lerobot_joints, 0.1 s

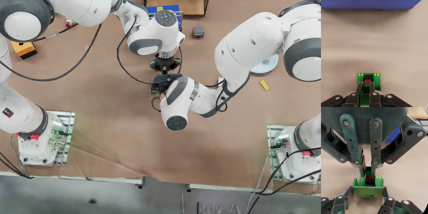R joints 55 36 25 -121 -97 122 146, 245 26 22, 76 12 -64, 16 -99 1, 50. L joints -34 27 -26 -123 17 146 -80, 278 32 47, -2 0 -100, 17 -99 -1, 11. Camera -250 19 1061, 34 2 -94, 6 -100 0
{"right_j1.pos": 55.3, "right_j2.pos": 35.8, "right_j3.pos": 24.7, "right_j4.pos": -120.8, "right_j5.pos": -96.7, "right_j6.pos": 122.3, "right_j7.pos": 146.1, "right_grip.pos": 60, "left_j1.pos": -33.6, "left_j2.pos": 26.8, "left_j3.pos": -25.8, "left_j4.pos": -122.7, "left_j5.pos": 16.5, "left_j6.pos": 146.2, "left_j7.pos": -80.3, "left_grip.pos": 13}

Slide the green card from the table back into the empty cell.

{"right_j1.pos": 55.3, "right_j2.pos": 35.8, "right_j3.pos": 24.8, "right_j4.pos": -120.8, "right_j5.pos": -96.7, "right_j6.pos": 122.3, "right_j7.pos": 146.1, "right_grip.pos": 13, "left_j1.pos": -34.0, "left_j2.pos": 27.4, "left_j3.pos": -25.5, "left_j4.pos": -122.3, "left_j5.pos": 16.9, "left_j6.pos": 146.1, "left_j7.pos": -80.9, "left_grip.pos": 0}
